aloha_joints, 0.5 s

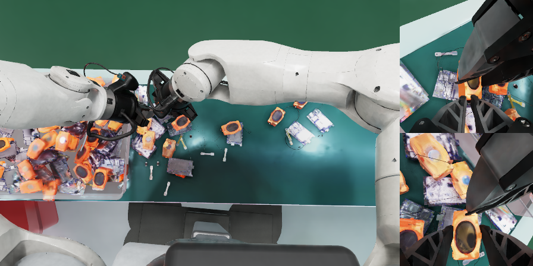R joints -8 -78 -19 -85 15 14 41, 374 139 46, 1 43 -90, 63 69 34, 32. L joints 146 50 -95 -110 -113 -2 -18, 354 171 50, 16 -55 -82, -64 -69 34, 4. Camera 115 40 757, 25 0 -97, 2 -100 0
[2.543, 0.870, -1.657, -1.915, -1.972, -0.028, -0.317, 0.05, -0.132, -1.361, -0.334, -1.487, 0.268, 0.241, 0.718, 0.39]

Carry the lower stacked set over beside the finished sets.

[2.531, 0.865, -1.645, -1.926, -1.966, -0.029, -0.317, 0.15, -0.132, -1.361, -0.334, -1.487, 0.268, 0.241, 0.718, 0.32]
